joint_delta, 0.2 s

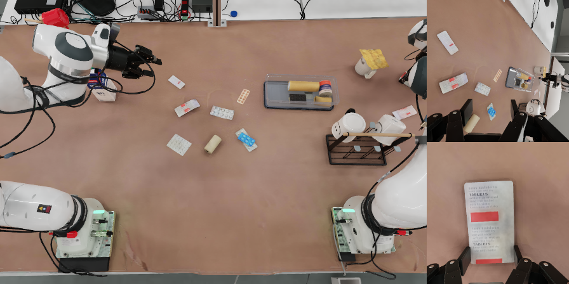R joints -8 56 -27 -82 30 131 91, 629 -875 9, 0 0 -100, -70 72 0, 67. L joints -10 -8 -11 -140 -74 139 21, 485 236 289, 20 -74 -64, 18 -61 77, 62. Camera -85 18 1038, 36 1 -93, 0 -100 -2

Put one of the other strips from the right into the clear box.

R521447480472491471499459 L500500500500500500500499
